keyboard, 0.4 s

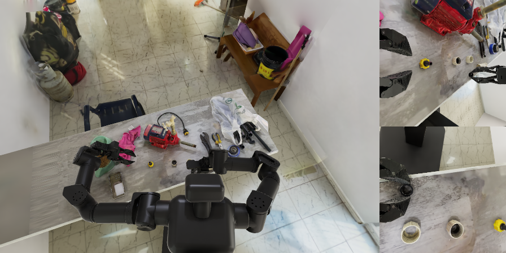R 13 1323 366, -41 91 -6, -14 0 99, 25. L -369 1235 443, 71 71 -3, -3 0 -100, 32. Camera 1337, -1 88 48, 100 1 0

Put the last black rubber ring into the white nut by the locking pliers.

R> a2 r32 w10 x11
